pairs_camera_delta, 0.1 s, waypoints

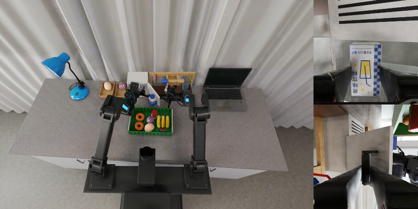R 29 -58 1142, -90 -7 42, -29 83 -48, 14. L -113 -138 1206, 35 -73 59, -93 -31 18, 42. Camera 1094, 0 -50 -86

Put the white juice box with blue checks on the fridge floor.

R: position x=-1 y=+0 z=+0 rotation rx=+0.0 ry=+0.2 rz=+0.0 grip=-14 | L: position x=+1 y=+4 z=+6 rotation rx=-1.0 ry=-0.6 rz=-0.5 grip=+14
